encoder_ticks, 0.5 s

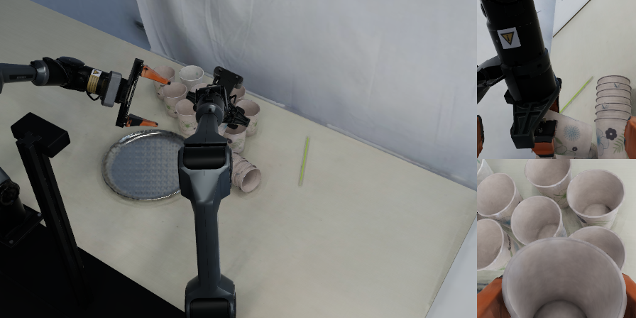R joints 25 114 -91 -6 30 31, 467 -15 166, 59 29 -75, 17 -96 -24, 68. L joints -9 90 -52 88 -56 -6, 332 72 257, 37 -88 -28, -63 -2 -78, 96. Camera -496 -666 1215, 59 36 -72, 53 -85 0
2330,3341,1011,1977,2384,2396,68,1950,3067,1458,3054,1406,1983,96

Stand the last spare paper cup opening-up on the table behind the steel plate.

2303,3286,1069,1798,2243,2360,57,1950,3067,1458,3054,1406,1983,96
